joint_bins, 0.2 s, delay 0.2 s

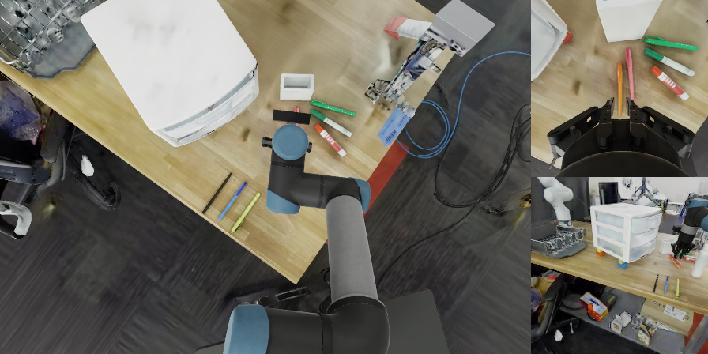R joints -201 -58 107 -147 -90 0, 619 -94 66, 12 -4 -99, -36 -93 0, 25. Camera 459 7 1217, 8 -2 -100, -24 -97 0

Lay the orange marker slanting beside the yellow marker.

128 133 128 123 128 127 75
